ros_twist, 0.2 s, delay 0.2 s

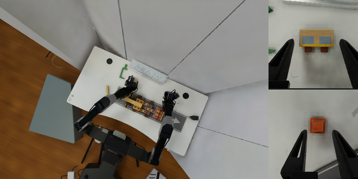R 522 -277 62, 42 -25 -87, -50 -87 0, 45. L 534 94 58, 70 0 -71, 1 -100 1, 78. Camera 330 -4 1430, 10 4 -99, 41 -91 0

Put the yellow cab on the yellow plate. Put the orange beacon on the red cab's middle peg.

right_twist: {linear: {x: 0.016, y: -0.003, z: -0.075}, angular: {x: 0.00, y: 0.02, z: 0.00}}
right_gripper: {position: 0.046}
left_twist: {linear: {x: 0.026, y: 0.001, z: -0.076}, angular: {x: 0.01, y: 0.01, z: 0.00}}
left_gripper: {position: 0.078}
